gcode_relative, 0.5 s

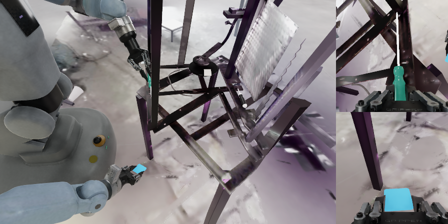R 344 -149 204, 42 59 -69, 80 -60 -3, 45. L 425 64 586, 40 -51 -76, -89 -1 -46, 18. Camera 461 -521 1026, 5 67 -74, 100 -7 0

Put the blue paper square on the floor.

T1 G91 G1 X-5.7 Y7.6 Z-23.3 A-2.2 B1.4 C-1.9 S34.1
T2 G91 G1 X0.0 Y0.0 Z0.0 A0.0 B0.0 C0.0 S0.0
